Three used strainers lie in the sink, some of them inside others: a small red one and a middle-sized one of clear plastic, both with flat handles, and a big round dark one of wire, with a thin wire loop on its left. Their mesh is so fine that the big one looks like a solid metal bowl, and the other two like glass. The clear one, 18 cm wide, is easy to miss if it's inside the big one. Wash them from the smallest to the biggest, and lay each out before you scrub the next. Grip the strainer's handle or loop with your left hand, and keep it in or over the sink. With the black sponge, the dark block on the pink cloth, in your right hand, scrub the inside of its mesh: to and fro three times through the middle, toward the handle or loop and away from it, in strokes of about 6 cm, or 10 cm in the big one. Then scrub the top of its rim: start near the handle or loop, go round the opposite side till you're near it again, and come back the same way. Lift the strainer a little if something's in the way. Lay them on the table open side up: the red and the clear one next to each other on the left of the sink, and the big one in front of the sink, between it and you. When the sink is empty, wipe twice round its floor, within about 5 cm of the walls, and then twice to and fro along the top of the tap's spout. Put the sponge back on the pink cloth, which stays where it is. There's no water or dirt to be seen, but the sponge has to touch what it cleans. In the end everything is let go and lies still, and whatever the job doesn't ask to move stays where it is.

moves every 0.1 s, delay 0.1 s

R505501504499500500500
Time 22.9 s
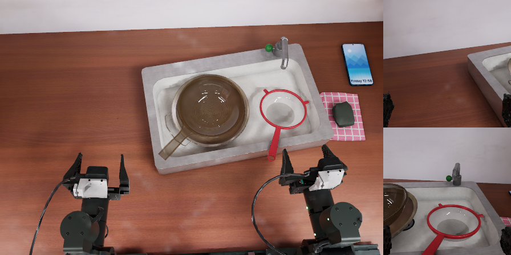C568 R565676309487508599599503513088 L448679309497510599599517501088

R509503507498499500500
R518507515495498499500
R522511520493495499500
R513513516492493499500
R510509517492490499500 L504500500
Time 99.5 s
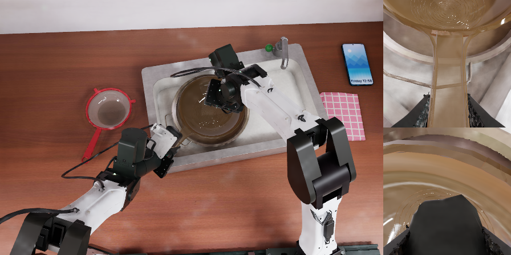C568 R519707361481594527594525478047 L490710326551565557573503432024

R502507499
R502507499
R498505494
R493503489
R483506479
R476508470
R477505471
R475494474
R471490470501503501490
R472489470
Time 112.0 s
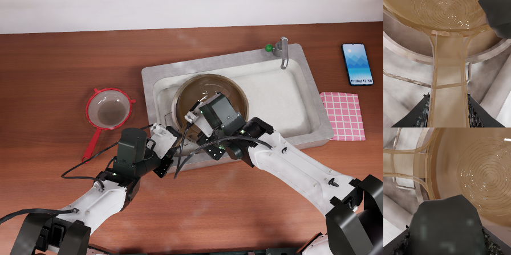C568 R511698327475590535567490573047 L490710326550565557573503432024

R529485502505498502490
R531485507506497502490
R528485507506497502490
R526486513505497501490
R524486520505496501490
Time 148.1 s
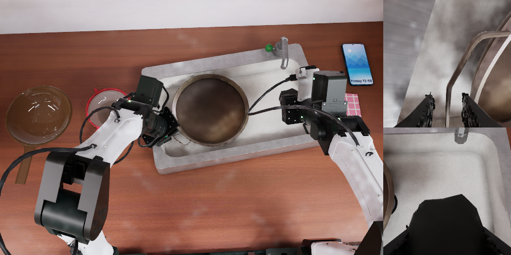C568 R563685349488576563599504513047 L488715335537592511579463548021

L498502499
L498502499
L498502499
L498502499
L498502499
L498502499
L498501499
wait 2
L497500498502500498494
L495499497504500495494
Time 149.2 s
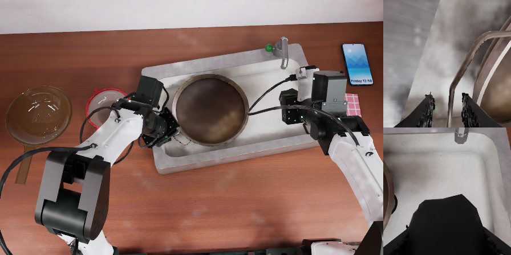C568 R563685349488576563599504513047 L488716335537593510579463548020

L496497497505501495500
L496494498505501495500
L495494500506500493500
L495494501507500492495
L495494501507500492495
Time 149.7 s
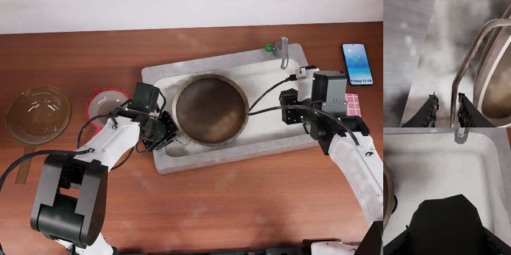C568 R563685349488576563599504513047 L489717334544589514577455545014

L498494502504500494500
L501494504503500497500
L501495504
L500495504502500499490
L500495504502500499490
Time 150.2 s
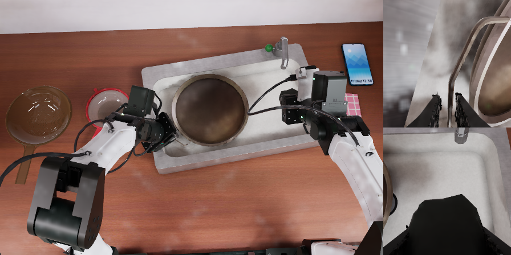C568 R563685349488576563599504513047 L489716334548586517575450543007

L500495505
L500495504
L500495505
L500495504
L500495505
L500495504
L500495504
L500495504
L500495504
L500495505
L500495504
L500495504
L500495504
L500495504
L500495504
L500495504
L500495504
L500495504
L500495504
L500495504
L500495504
L501496503
L502496503
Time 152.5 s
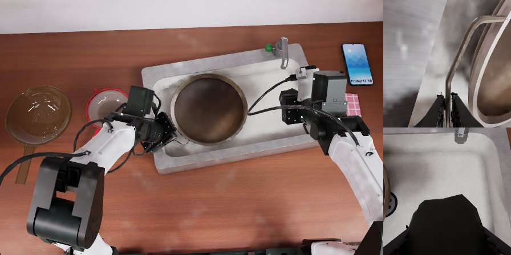C568 R563685349488576563599504513047 L488716334548586517575450543004

L502496503
L502496503
L502496503
L502495503
L502496503
R493501501499500500490 L501498501
R487502501497499501490 L500500500500500500497
R474503503493498501490
R461501505490497502490
R464493509493498502490
R465490511494499503490
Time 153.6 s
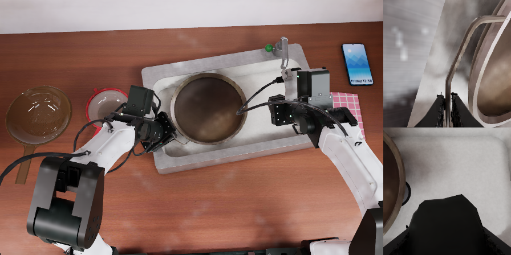C568 R555689348485583553598507517047 L488716335548586518575450543004

R462491510493499503490
R456493511492498503490
R468493509495500502490
R468493509495500502490
R463494508493499503490
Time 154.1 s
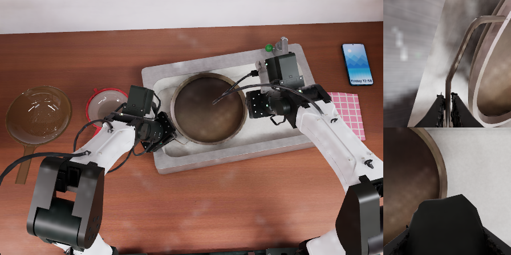C568 R541690351481589541597512520047 L488716334548586518575450543004

R454495510491498503490
R465495508494499503490
R466497510494499504490
R463500510492498504490
R463501510493497504490
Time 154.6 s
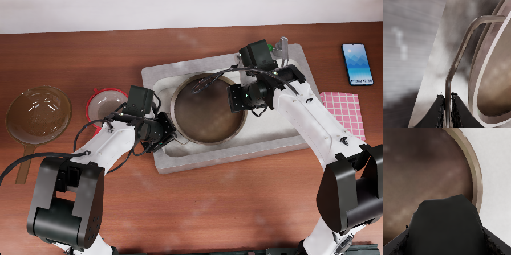C568 R529692353479594528597515521047 L488716334548586518575450543004

R472512513494497504490
R482518518495498504490
R489513515497499503490
R495515511
R499511512
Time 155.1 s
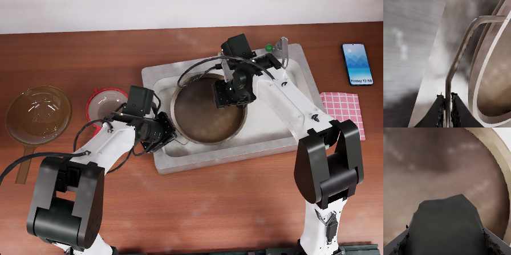C568 R521701358476595518596519522047 L488716334548586518575450543004

R501512514
R503514508
R502515504
R501515501
R502516499
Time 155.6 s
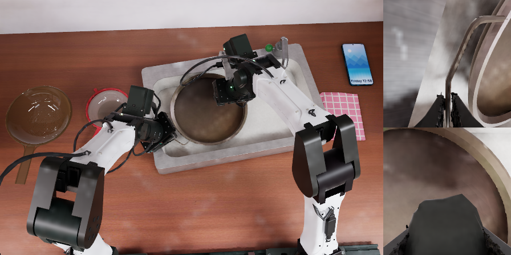C568 R521704362475594521595521522047 L488716334548586518575450543004

R502517498
R502515499
R501512499
R501512498
R501513498
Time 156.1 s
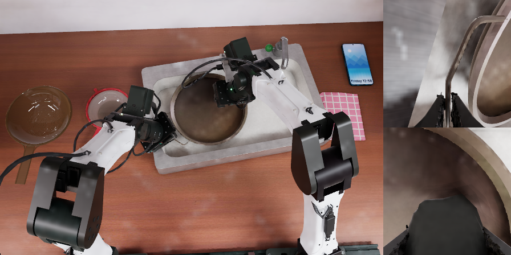C568 R522708363475594521595521522047 L488716334548586518575450543004

R502512498
R502510498
R501507498
R500506498
R500506498
R500506498
R500506498
R500506498
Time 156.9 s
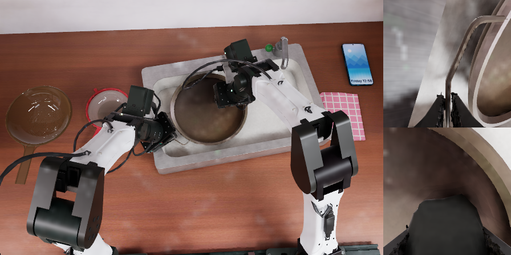C568 R522710363475595520595521522047 L488716334548586518575450543004

R500504498
R501503499
R501502499
R501502499
R501503499
R501503499
R501502499
R501502499
R501502499
R501502499
R501502499
R501502499
R501502499
R501502499
R501502499
hold
R501502499
hold
R490501492
R480501485
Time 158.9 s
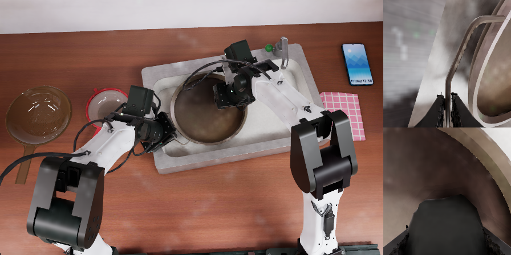C568 R522711362474594520595521523047 L488716334548586518575450543004

R470502478
R461503470
R455502467
R467499475
R468494477
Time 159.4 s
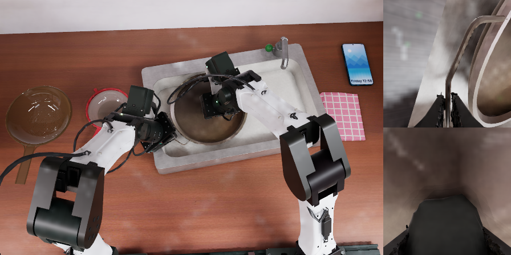C568 R512713355475595519595520524047 L488716334548586518575450543004

R467489477500503502490
R461487472
R464483474
R469480478
R492486494
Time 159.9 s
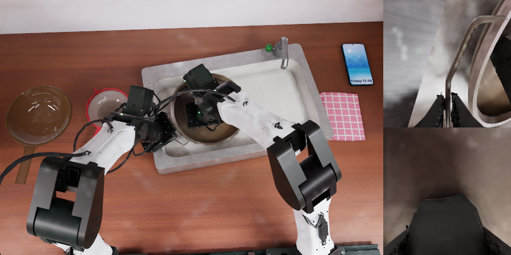C568 R502713348477595520596519522047 L488716334548586518575450543004

R508490507
R519494514
R528494519
R535493524
R537492526
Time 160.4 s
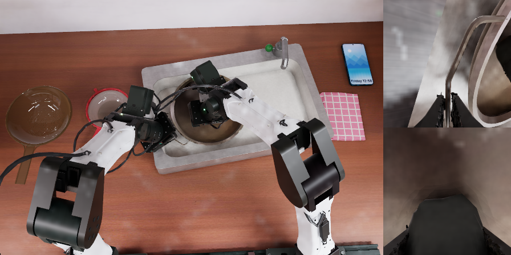C568 R506713351474595518595522521047 L488716334548586518575450543004

R524492518502497499490
R523488520502497499490
R528484524502498498490
R535481531503500498490
R525484526504500499490
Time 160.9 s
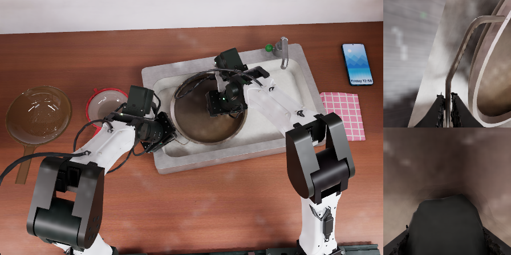C568 R518712358473595516595523521047 L488716334548586518575450543004

R515484521505499499490
R512484518504499498490
R499490510504500498490
R486497501505501498490
R474503492505501498490
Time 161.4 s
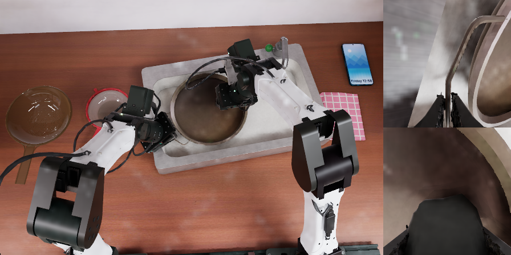C568 R523710361472595516595524522047 L488716334548586518575450543004

R467503482503501498490
R463502473
R458502469
R467499476
R468494477
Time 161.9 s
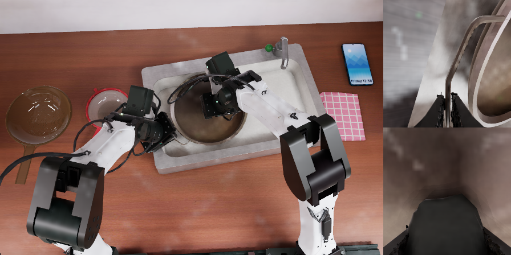C568 R512713355476595520595520524047 L488716334548586518575450543004

R466489476
R461487473
R464482475
R470480479500501503490
R492486494500501504490
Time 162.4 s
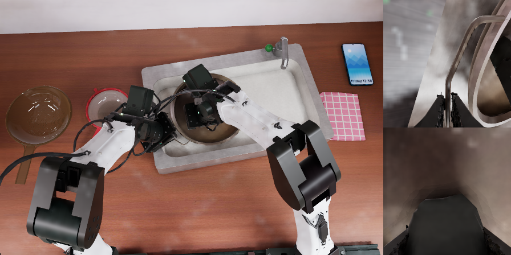C568 R501713348477595520596518522047 L488716334548586518575450543004

R508491507500500504490
R518494513500499503490
R528494519
R534493524
R535492525
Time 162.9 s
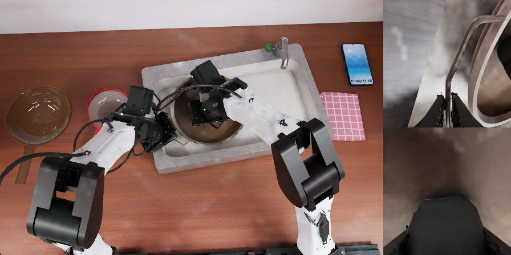C568 R507713351475595518595521521047 L488716334548586518575450543004

R522492518
R522488520502498500490
R527485525503499499490
R534481531503499499490
R525483526504499499490
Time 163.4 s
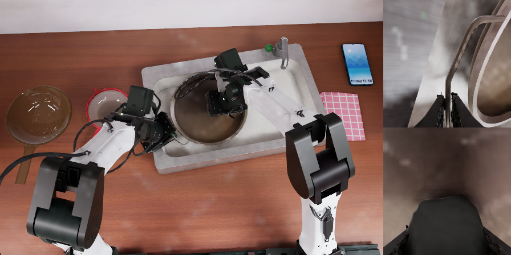C568 R518712358473595517595523521047 L488716334548586518575450543004

R516484521504499499490
R512484518504499498490
R500490510505500498490
R486497501505501498490
R474503491504501498490
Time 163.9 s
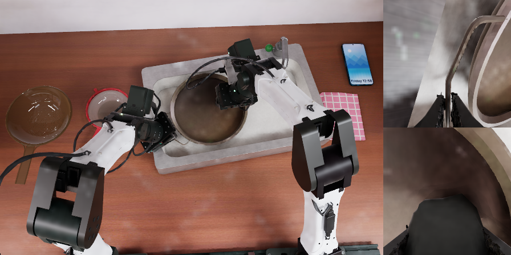C568 R523710362472595517594524523047 L488716334548586518575450543004

R468503481503501498490
R463502473
R458502469
R467499476
R468494477
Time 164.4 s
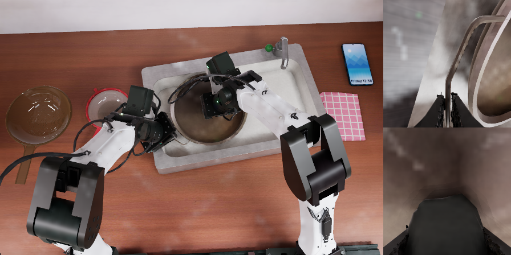C568 R512713355475595520595520524047 L488716334548586518575450543004

R466489476
R461487473
R464482475
R470480478499501503490
R491485494500501503490
